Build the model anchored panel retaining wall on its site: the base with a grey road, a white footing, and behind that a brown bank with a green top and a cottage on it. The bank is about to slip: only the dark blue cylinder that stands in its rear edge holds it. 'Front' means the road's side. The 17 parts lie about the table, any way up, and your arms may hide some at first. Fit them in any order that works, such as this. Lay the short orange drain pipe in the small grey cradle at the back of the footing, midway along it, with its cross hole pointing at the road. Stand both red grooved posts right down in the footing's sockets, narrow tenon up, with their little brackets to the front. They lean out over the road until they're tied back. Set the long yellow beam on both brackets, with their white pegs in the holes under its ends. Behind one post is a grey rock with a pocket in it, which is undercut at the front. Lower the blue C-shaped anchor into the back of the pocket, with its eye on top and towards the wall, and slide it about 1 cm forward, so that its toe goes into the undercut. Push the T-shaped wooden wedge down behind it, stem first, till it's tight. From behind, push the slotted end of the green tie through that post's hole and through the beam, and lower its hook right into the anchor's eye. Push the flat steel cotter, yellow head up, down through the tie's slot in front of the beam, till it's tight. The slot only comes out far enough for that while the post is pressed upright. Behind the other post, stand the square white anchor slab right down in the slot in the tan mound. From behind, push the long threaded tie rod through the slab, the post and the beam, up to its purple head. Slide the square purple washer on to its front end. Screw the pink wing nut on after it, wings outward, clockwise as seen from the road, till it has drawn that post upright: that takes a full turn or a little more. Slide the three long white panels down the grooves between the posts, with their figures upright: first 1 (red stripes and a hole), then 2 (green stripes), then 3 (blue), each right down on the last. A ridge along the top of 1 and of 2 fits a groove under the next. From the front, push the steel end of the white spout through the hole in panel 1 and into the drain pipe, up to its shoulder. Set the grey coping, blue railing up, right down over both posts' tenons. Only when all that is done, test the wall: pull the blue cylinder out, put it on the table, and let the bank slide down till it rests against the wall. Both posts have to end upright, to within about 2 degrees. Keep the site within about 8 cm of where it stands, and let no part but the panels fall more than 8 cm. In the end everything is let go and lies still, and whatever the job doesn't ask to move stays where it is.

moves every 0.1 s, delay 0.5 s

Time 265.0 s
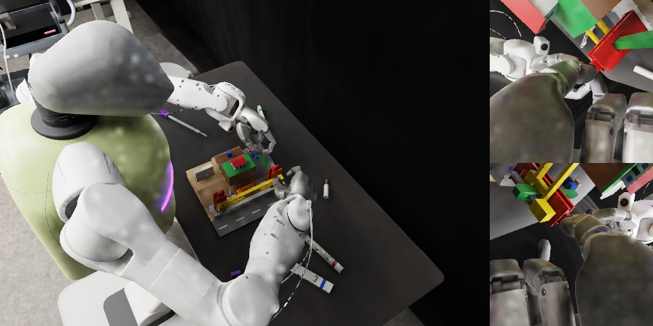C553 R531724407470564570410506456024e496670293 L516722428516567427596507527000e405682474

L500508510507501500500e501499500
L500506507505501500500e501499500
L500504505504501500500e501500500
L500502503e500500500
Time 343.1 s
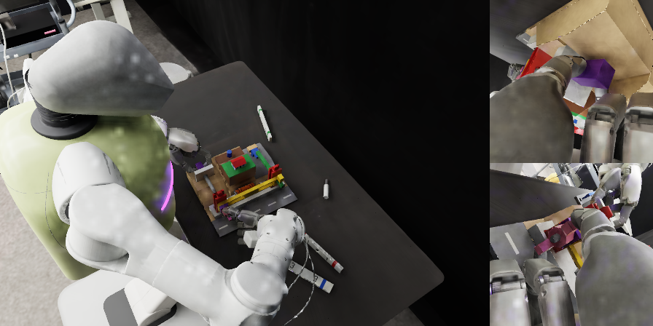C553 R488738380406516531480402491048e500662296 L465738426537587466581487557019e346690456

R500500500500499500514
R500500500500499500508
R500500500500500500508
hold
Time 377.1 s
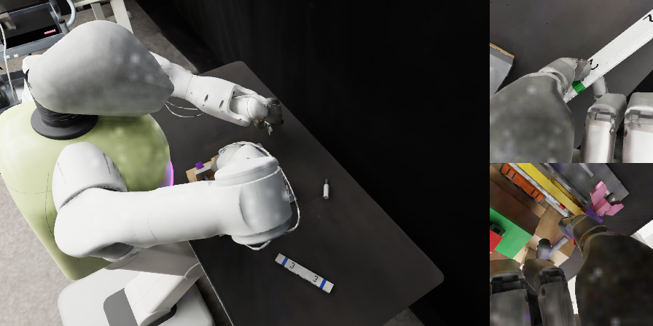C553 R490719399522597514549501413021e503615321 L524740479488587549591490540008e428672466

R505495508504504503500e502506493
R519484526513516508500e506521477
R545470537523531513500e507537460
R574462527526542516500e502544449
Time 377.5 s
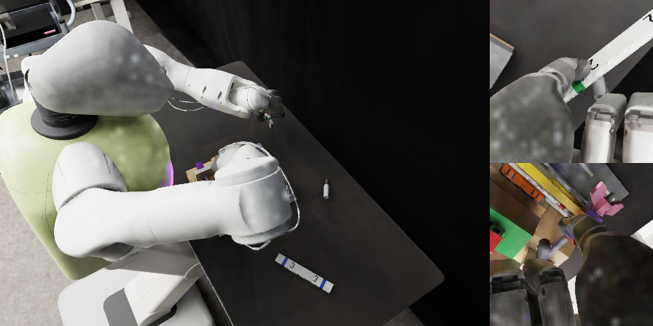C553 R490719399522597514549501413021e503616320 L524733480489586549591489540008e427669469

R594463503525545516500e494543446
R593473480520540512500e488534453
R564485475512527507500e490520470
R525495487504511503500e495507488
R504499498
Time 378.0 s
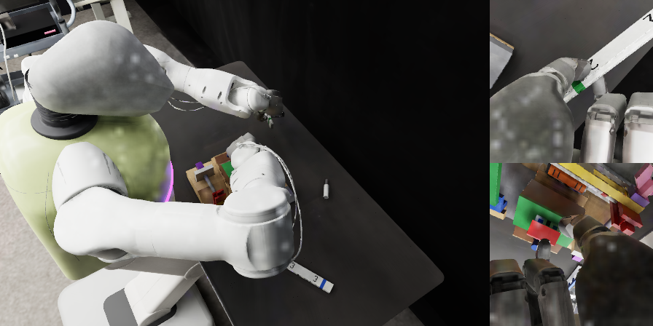C553 R504710411516594531517528406021e504625310 L524733480489586549591489540008e427669469

hold
hold
hold
hold
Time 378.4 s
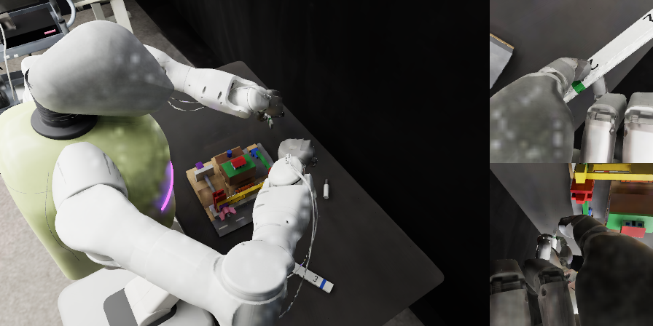C553 R534700405521587544467549419021e501637293 L524733480489586549591489540008e427669469

L503497495500502499494e500498501
L510489483501508497494e501494502
L518478466502516494494e503488503
L521472449502522493494e504482504
L517469435502527493494e506477505
L508471425503532494494e505473505
L494477420504534496494e504470505
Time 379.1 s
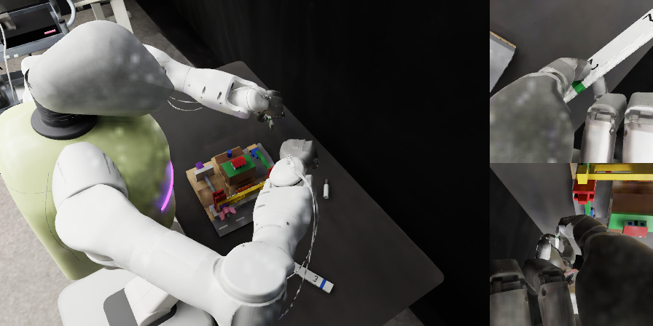C553 R535700405521587544466549420021e501638293 L525732478491586550592488537008e427668469

L479484419503535499494e503469505
L464492424503535502494e501469504
L452499433503533504494e500469504
L446504445503529505494e499471503
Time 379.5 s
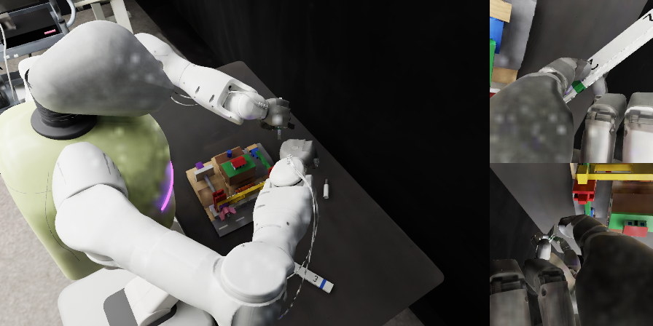C553 R535700405521587544466549420021e501638293 L532720453518585550598478502008e428660471

L445507457503525506494e498475502
L449507469502521507494e497479501
L459505480501516506494e497483501
L476503489501509503494e498490501
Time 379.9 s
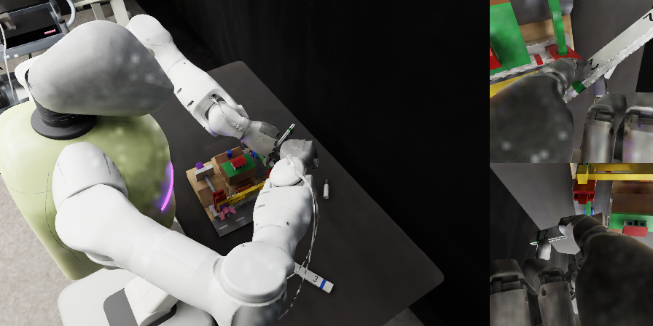C553 R535700405521587544466549420021e501638293 L520715419541583538585479452008e429647473

L492501496500503501494e500497500
hold
hold
hold
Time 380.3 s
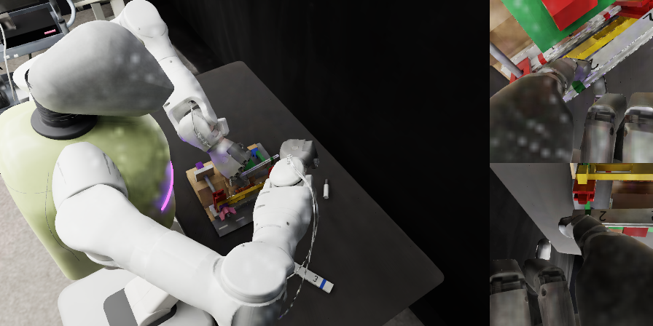C553 R535700405521587544466549420021e501638293 L498718402545586525565488425008e429638474

hold
L500502500
L500503500
L500503500501500500494
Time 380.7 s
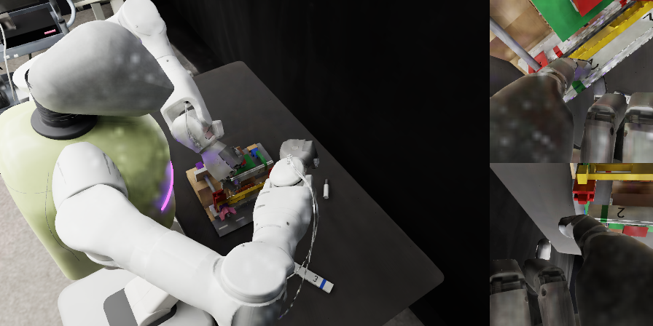C553 R535700405521587544466549420021e501638293 L494719400544587523561490422008e428635474

L501503500e507488492
L501504500e508485491
L501502500501501499494
L500503500
L501503499
L500504499e505494494
L500504500e505492494
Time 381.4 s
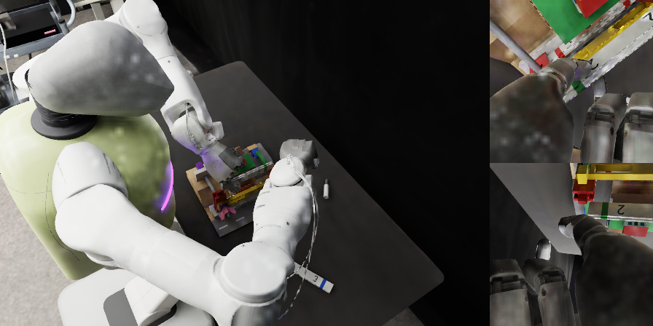C553 R535700405521587544466549420021e501638293 L494720400544587524562491422008e430634472

L501502500
hold
L500502500
L499503501
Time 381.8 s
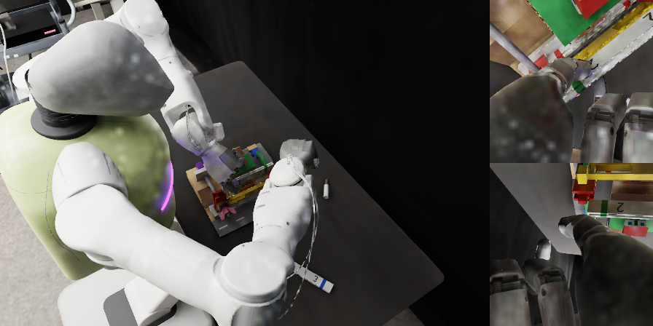C553 R535700405521587544466549420021e501638293 L494722400544586524561491421008e431632471

L500502500e504493495
L501501499e505491493
L502500498
L502501498
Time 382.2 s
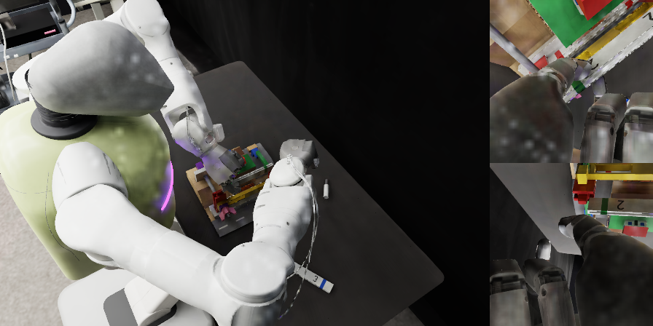C553 R535700405521587544466549420021e501638293 L494723400544586524561491421008e432630469

L500501499
L499501500
L499501502
L499501502
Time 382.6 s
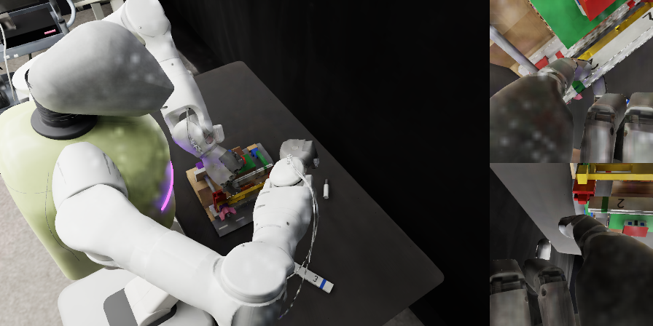C553 R535700405521587544466549420021e501638293 L494724400544586524561491421008e433629468

L500502501e503494495
L500502499e504494494
L500502498
L501502498
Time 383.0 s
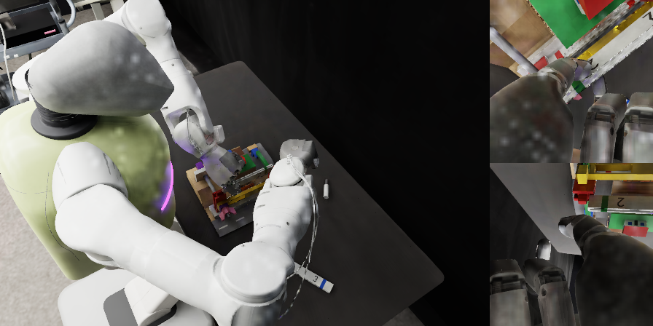C553 R535700405521587544466549420021e501638293 L494724400545586524561491421008e434629467

L501501500
L500501501
L499502501
L500503500
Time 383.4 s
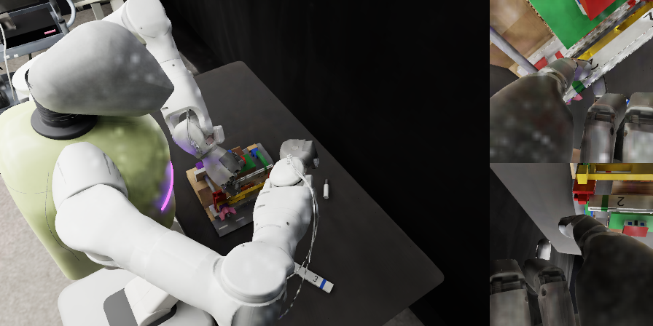C553 R535700405521587544466549420021e501638293 L494725400545586524561491421008e435628466

L500504500
L500504500
L500504500
L500503500
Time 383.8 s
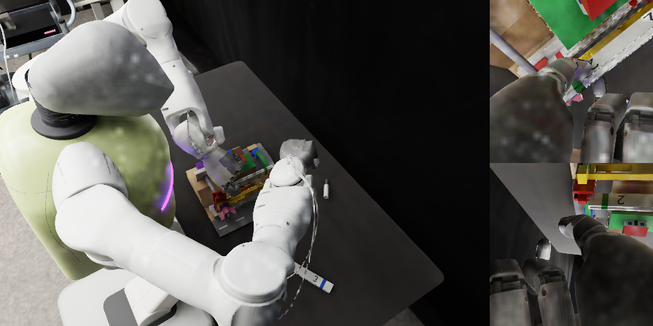C553 R535700405521587544466549420021e501638293 L494725400545586524561491421008e435628466

L500503500
L500504500
L500504500e503498496
L500502500e502497496
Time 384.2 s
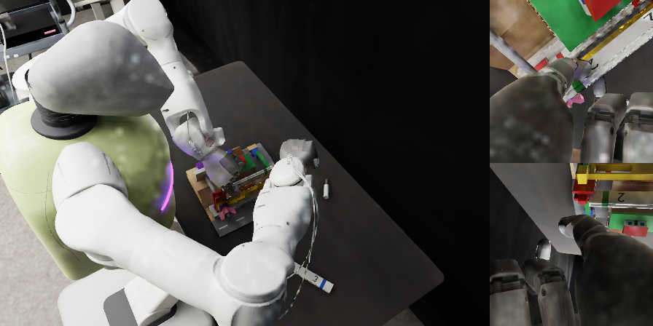C553 R535700405521587544466549420021e501638293 L494727400545586524561491421008e435629466

hold
hold
hold
L500500500500500500514
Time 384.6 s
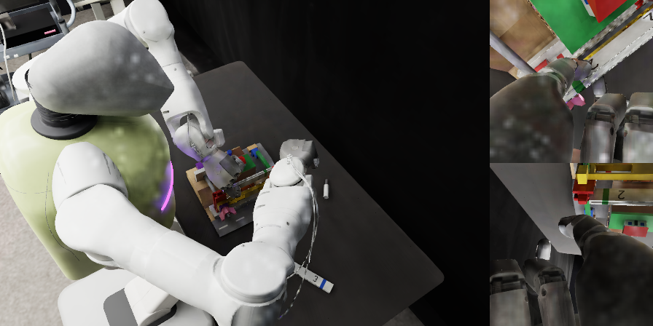C553 R535700405521587544466549420021e501638293 L494728400545586524561491421008e436630466

L500500500500500500508
L500500500500500500505
hold
hold
hold
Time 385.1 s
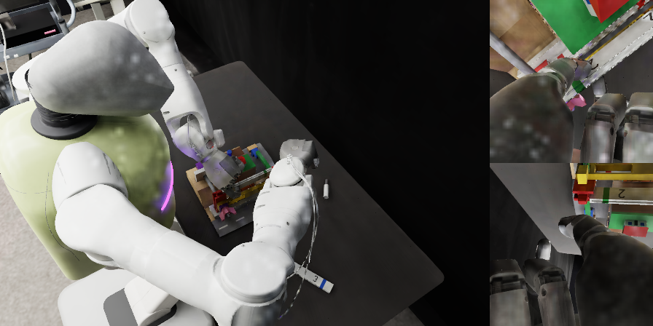C553 R535700405521587544466549420021e501638293 L494728400545586524561491421008e436629465

L500499501500500500510
L501497502500500500510
L496490499500500500506
L492484496
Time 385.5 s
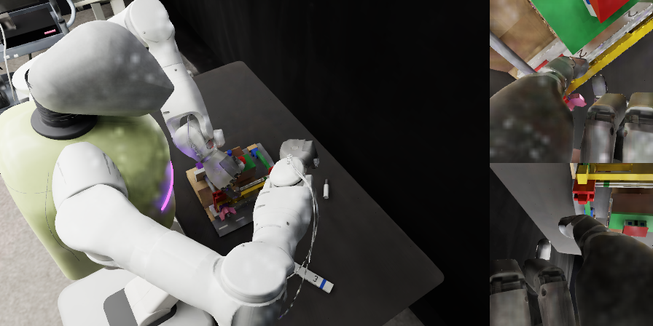C553 R535700405521587544466549420021e501638293 L494728400545586524561491421013e436629465

L492482496
L491482496
L495490497
L499498499
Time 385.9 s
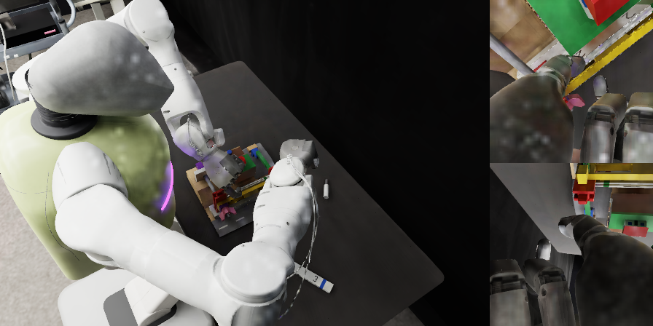C553 R535700405521587544466549420021e501638293 L493727400545586524561491421020e436628465

hold
hold
R505508493498500501500e500501499
R518530473494502504500e499502498
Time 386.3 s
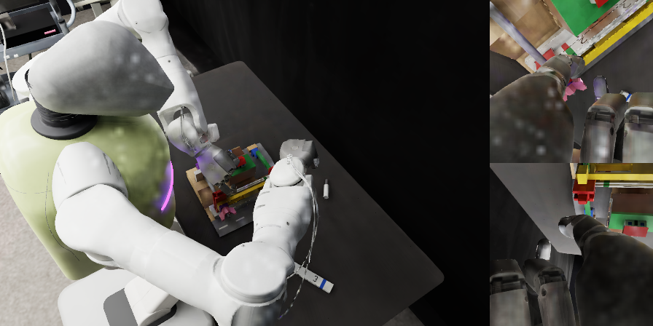C553 R535700405521587544466549420021e501638293 L490720399545586524561491421021e433624466

R530555446489505508500e498504495
R535570421484506510500e497506493
R533574401482506510500e496507492
R525567392482506510500e496506491
R516553395483506509500e496506492
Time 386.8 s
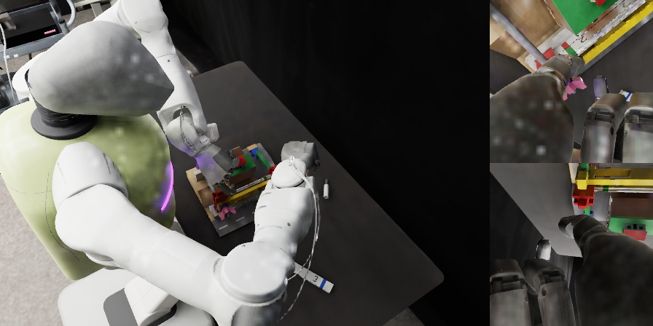C553 R537703402520589542465546418021e501638293 L490720398545586524561491421021e433624466

R509536413487504507500e496504494
R504520446492502504500e498503496
R501507480497501501500e499501498
R500501496
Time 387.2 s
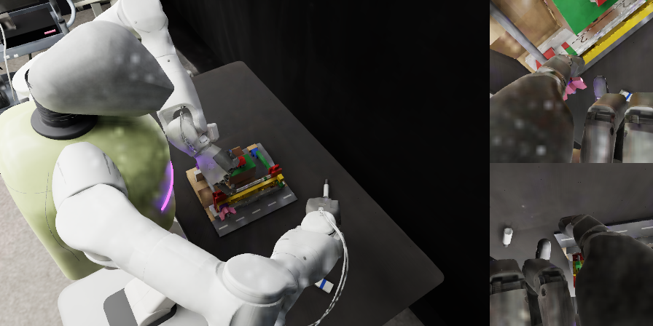C553 R551732366509598518454520414021e500640290 L490720398545586524561491421021e433624466

hold
hold
hold
R501501500500500500522
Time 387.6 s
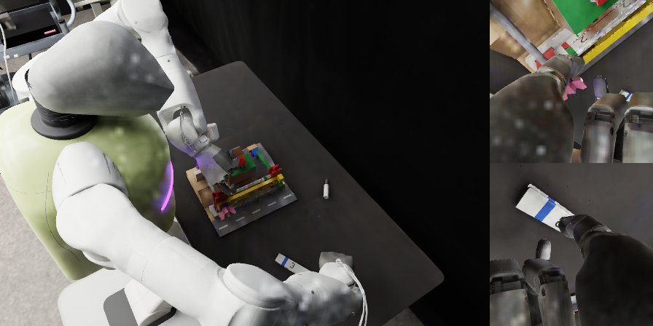C553 R554746336500600502448502415021e499642288 L490720398545586524561491421021e433624466

R501503500500500500522
R499504500500500500512
R499504500
R500504500
R501503501
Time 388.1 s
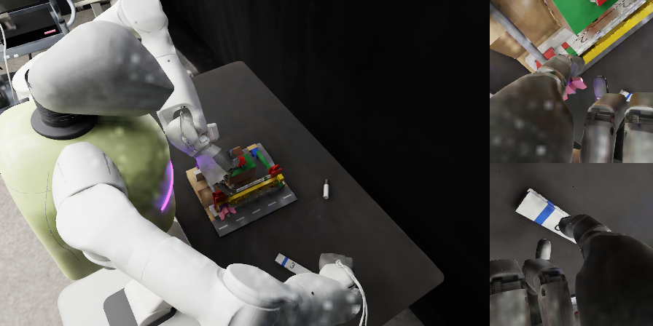C553 R554746336501600501448502415026e499642288 L490720398545586524561491421021e433624466

R500503501
R500504500
R500504500
R500504501
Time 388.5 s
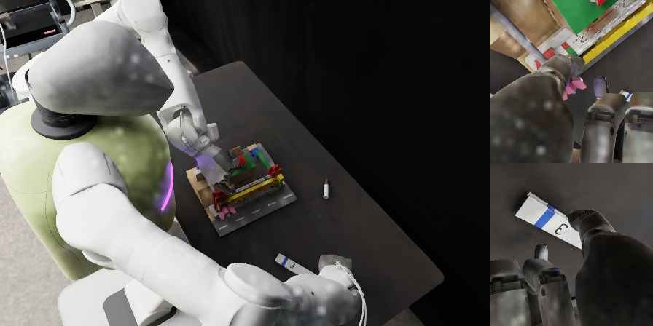C553 R554747335501600501448501415042e499643288 L490720398545586524561491421021e433624466

R501504500
R500503500
R500503501500500500492
R500503501500500500492
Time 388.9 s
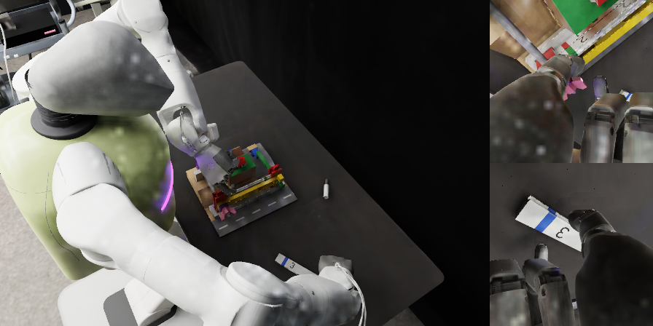C553 R554749335501600501448501415042e500644289 L490720398545586524561491421021e433624466

R500504500
R500503500
R500502500e503498506
R500503501e503499506
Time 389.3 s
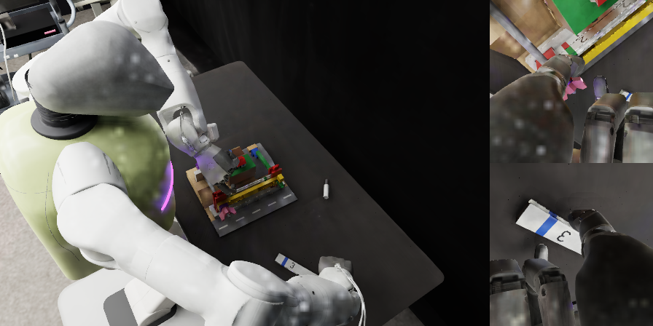C553 R554750335501600501448501415041e500644290 L490720398545586524561491421021e433624466

R501503501
R500502500
hold
hold
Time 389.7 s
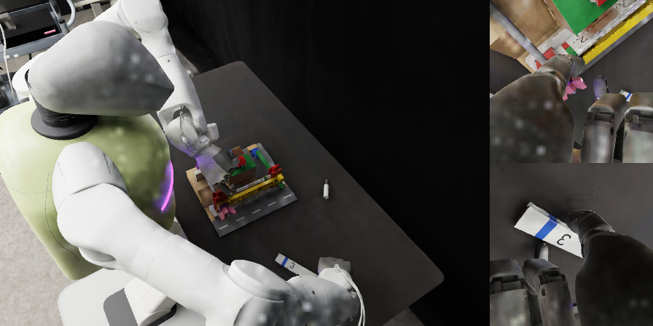C553 R554752335500600501448501415036e500645291 L490720398545586524561491421021e433624466

hold
R500500501500500500464
R500500500500500500464
R500500500500500500478
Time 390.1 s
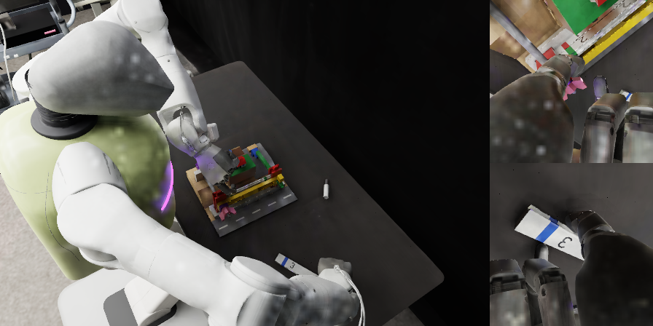C553 R554752335501600501448501415036e501645292 L490720398545586524561491421021e433624466

R500500500500500500478
R500500500500500500478
R500499500
R500497500
R500493500
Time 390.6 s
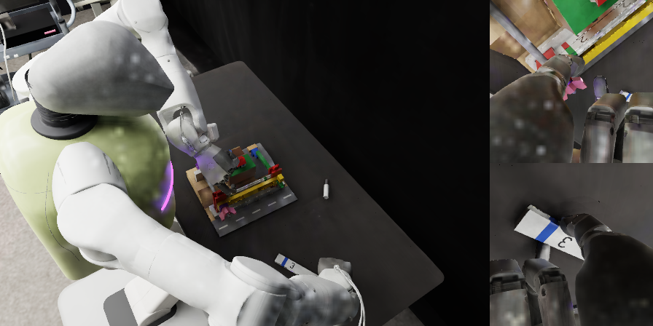C553 R554752335501600501448501415024e501645292 L490720398545586524561491421021e433624466

R500491499
R500494499
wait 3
L516491512502498495500e497495501
L555466542507493484500e491482501
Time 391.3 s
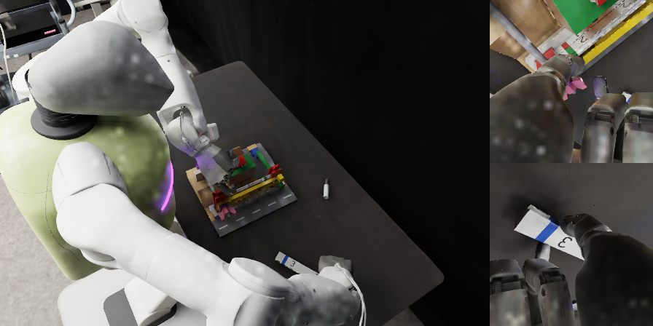C553 R554750336501600502448502415024e501643291 L490720398545586524561491421021e433623466

L591431574513488472500e485469500
L597402589515487466500e480464499
L577395582514488468500e480468499
L545423555510492479500e486479499
L516468522504497492500e494492499
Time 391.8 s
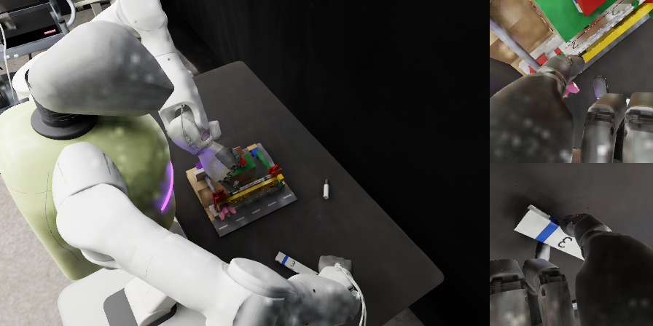C553 R554749335501600501448502415024e500643291 L497716403550582528562489423021e432621466

L502495503
hold
hold
hold
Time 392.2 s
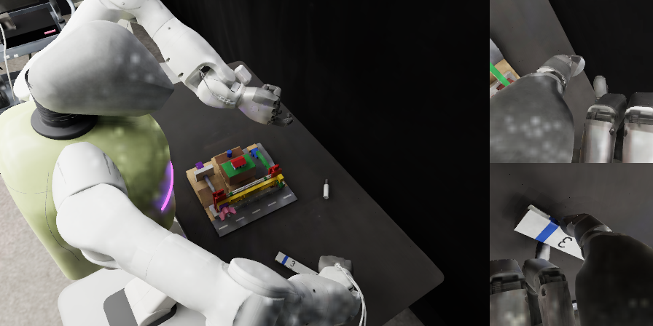C553 R554749335501600501448502415024e500643291 L531679436572547552567474430021e425609466

hold
R499497506502500499490e499499499
R496487520507497497490e497496495
R492472539514494494490e494493490
R488455555520492492490e491490485
R481439566524489489490e488489482
R474424571527488487490e486490480
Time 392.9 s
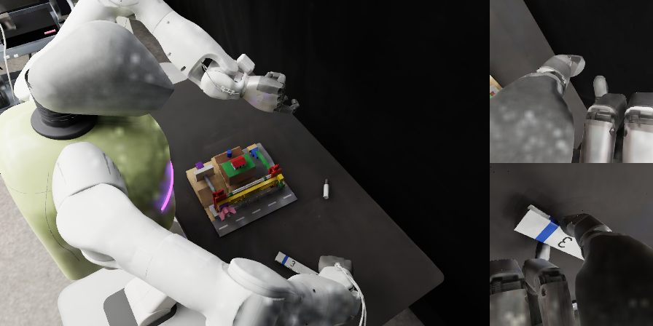C553 R554749336501600502448502415024e500643290 L534674439573543554567473431021e424607466

R466413569530487486490e484492479
R460407561530486486490e484494480
R456409549528487487490e484496482
R456418536524489489490e486498485
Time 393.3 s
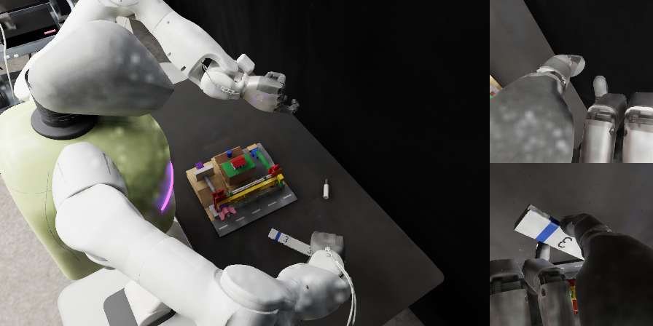C553 R549735355509596525458527413024e497640286 L534674439573543554567473431021e424607466

R463437523519491492490e489500489
R477462512512494495490e494501494
R492486504504498498490e498500498
R499497501
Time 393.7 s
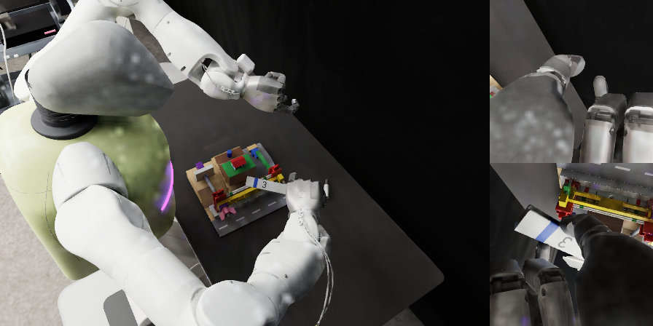C553 R533698382517574565485567428024e491637278 L534674439573543554567473431021e424607466

hold
hold
hold
L493488506498507503500
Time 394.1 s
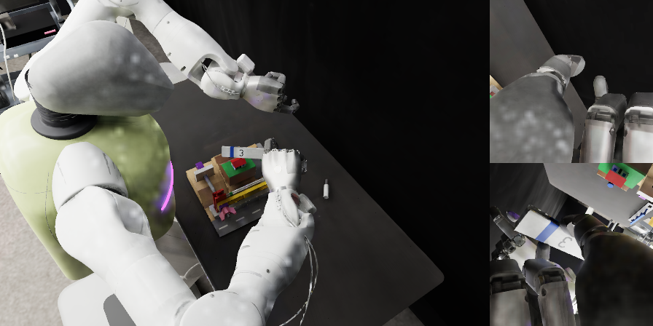C553 R520676391515555582500583444024e487636273 L534674439573543554567473431021e424607466

L486477512495514506500
L485472517495515506500
L484473516495515507500e471484505
L484473516495515507500e475485501
L485472516496515506500
L484473516495515506500
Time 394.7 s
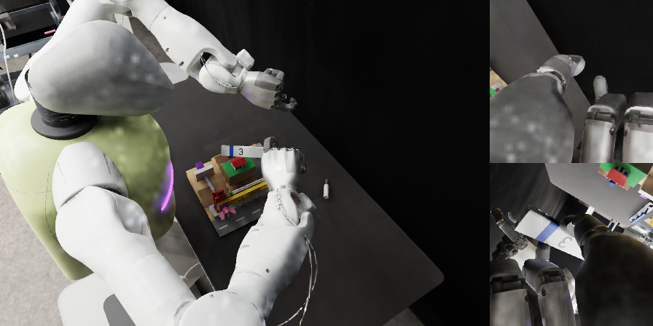C553 R520675391515555582500583444024e487636273 L532671440575547547562473427021e420605468

L484473515495516507500
L492485509497509504500
L498496503
hold
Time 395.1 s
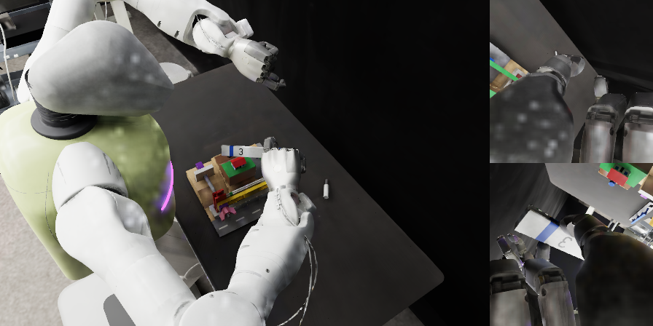C553 R520675391515555582500583444024e487636273 L525660446578558524546473416021e408600471

hold
hold
L497509483499504502500e504503501
L487528441495515508500e515511502
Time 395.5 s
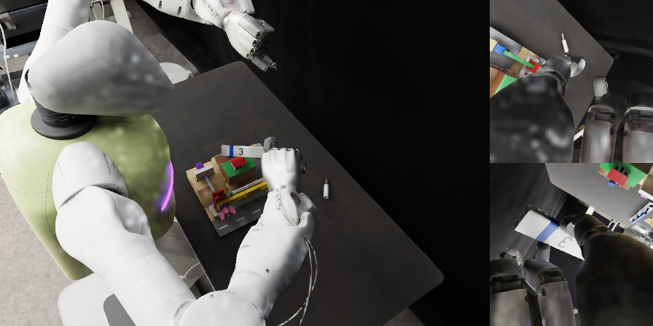C553 R520675391515555582500583444024e487636273 L520652451576564508534471411021e404601474

L470543399491527514500e525521504
L453542383489533515500e529527504
L447529398490531513500e526527503
L461514436493521508500e517519502
L484505476497508503500e506508501
L497501496
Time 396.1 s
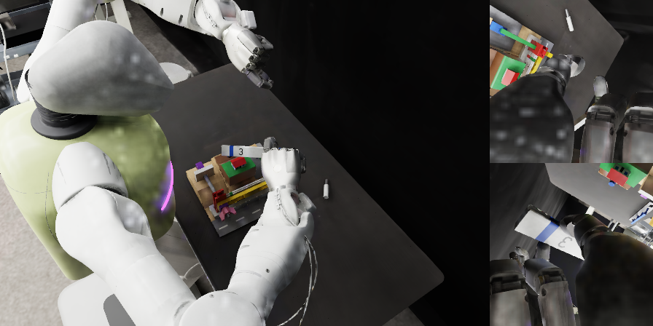C553 R520675391515555582500583444024e487636273 L515659433571570493522468408021e407604474

hold
hold
hold
L502503499500500500505
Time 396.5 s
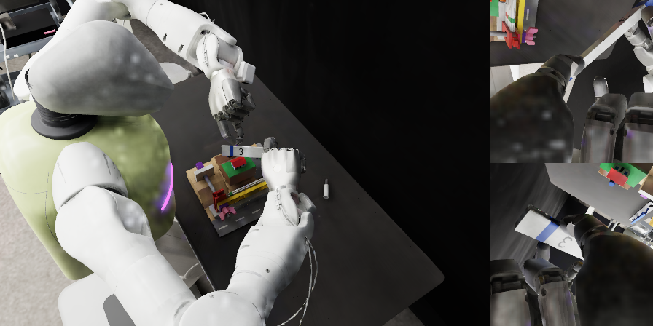C553 R520675391515555582500583444024e487636273 L498669399551577461494458409021e416613475

L504506498500500500505
L505506497
L504505497
L503505498
L502503499499501499500e504495495
L502503499e504494494
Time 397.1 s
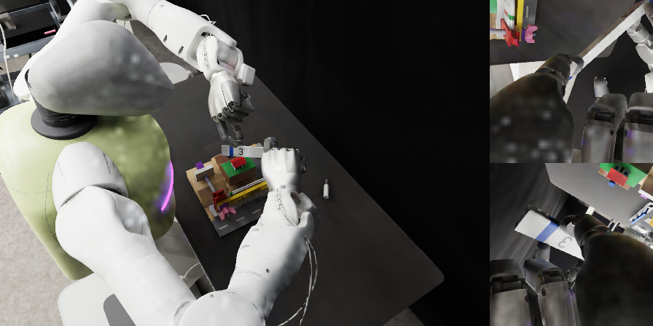C553 R520675391515555582500583444024e487636273 L498670398550577461493458409024e417614475

L503503498
L503503498
L502503498
L502503499
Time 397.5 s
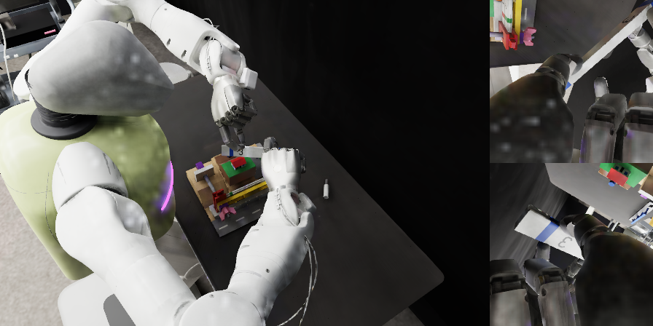C553 R520675391515555582500583444024e487636273 L499672397550577460493458410025e419615474

L502503499
L502502499
L502502499499500500492
L502502498499500500492
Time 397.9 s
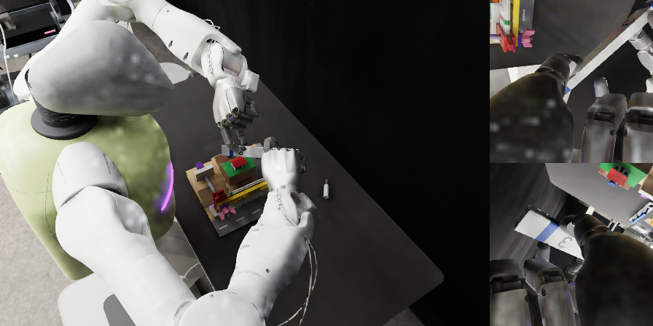C553 R520675391515555582500583444024e487636273 L500674396551576460492457410025e420613473

L502503498
L501502499
L501502499
L502503499
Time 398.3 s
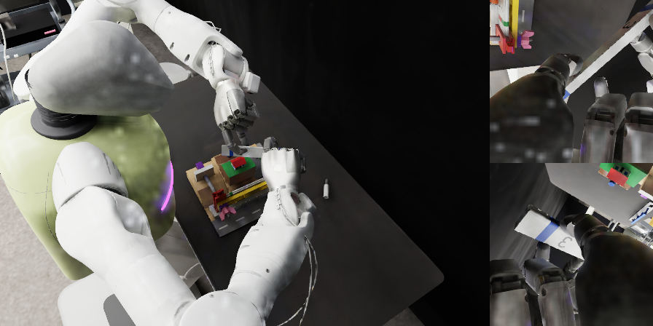C553 R520675391515555582500583444024e487636273 L501675396551576460492457410025e421614472

L503503499
L502501499500500500481
L500500499500500500481
L500500500500500500494
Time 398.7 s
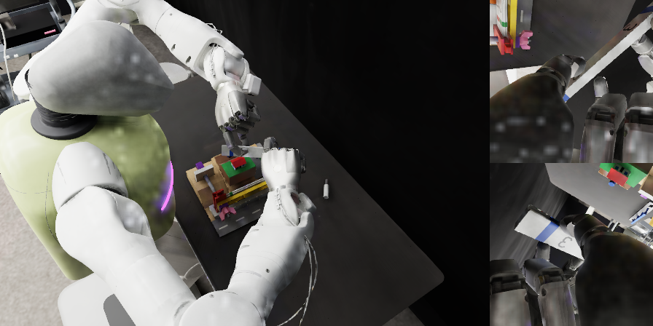C553 R520675391515555582500583444024e487636273 L501676395551576459492457410020e422615472

L500500500500500500494
L500500500500500500494
hold
hold
